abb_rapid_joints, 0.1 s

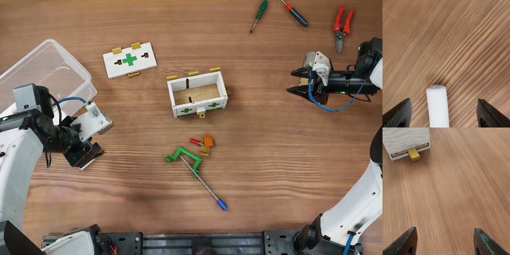R joints -20 124 83 -48 -55 -91, 418 -259 74, 30 77 -56, 94 -34 4, 48. L joints 15 82 50 -53 17 66, 248 268 86, 17 -26 -95, -78 -63 4, 54. Camera 62 27 786, 31 0 -95, -2 -100 0
T_ROB_R: MoveAbsJ [-19.7,123.7,82.6,-47.6,-55.3,-91.3], vmax, fine, tool0;
T_ROB_R: g_MoveTo 47.7;
T_ROB_L: MoveAbsJ [14.9,82.4,49.8,-52.7,17.1,66.3], vmax, fine, tool0;
T_ROB_L: g_MoveTo 54.3;

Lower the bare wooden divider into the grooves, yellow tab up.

T_ROB_R: MoveAbsJ [-28.8,125.5,81.4,-46.1,-55.1,-91.9], vmax, fine, tool0;
T_ROB_R: g_MoveTo 47.5;
T_ROB_L: MoveAbsJ [21.1,80.5,49.3,-55.2,10.0,69.7], vmax, fine, tool0;
T_ROB_L: g_MoveTo 55.1;
